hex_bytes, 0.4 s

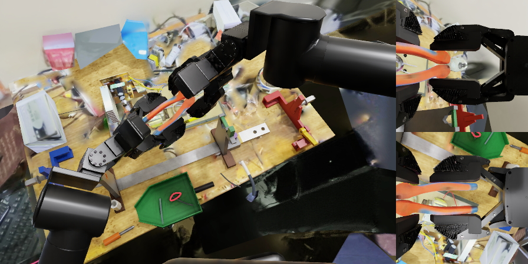R -39 621 360, -49 87 -2, -63 -34 70, 48. L -63 632 342, 59 37 72, 63 34 -69, 55. Camera 823, 0 91 41, 100 0 0

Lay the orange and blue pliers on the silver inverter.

7FB8077FA8008008000C9803803802800800800D03
